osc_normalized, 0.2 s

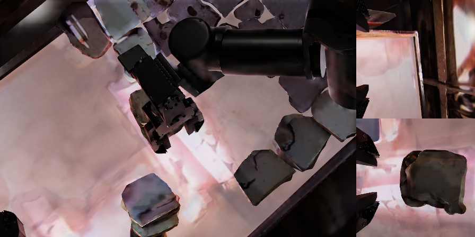R 382 -181 68, -18 -3 -98, -13 -99 5, 45. L 487 228 149, 81 -13 -57, -16 -99 1, 82. Camera 157 14 1157, 23 -20 -95, -65 -76 0

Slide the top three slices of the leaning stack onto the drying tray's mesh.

[0.007, -0.009, -0.101, 0.000, 0.000, 0.000, -0.06, 0.000, 0.000, 0.000, 0.000, 0.000, 0.000, -1.00]
